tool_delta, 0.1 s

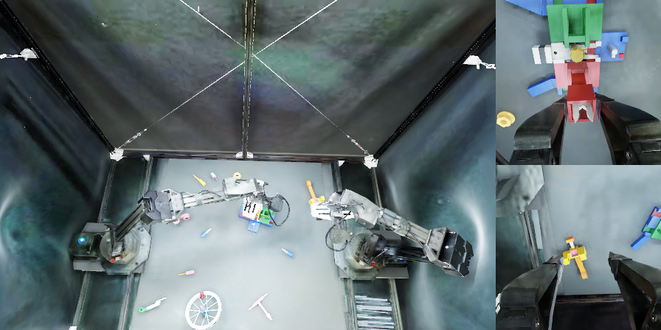R 311 1056 294, 0 100 0, -100 0 2, 45. L 42 1167 367, 2 100 0, -29 0 -96, 25. Camera 1269, 2 90 43, 100 -3 0

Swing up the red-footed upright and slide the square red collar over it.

R500500500500500500501 L505499495502498501475
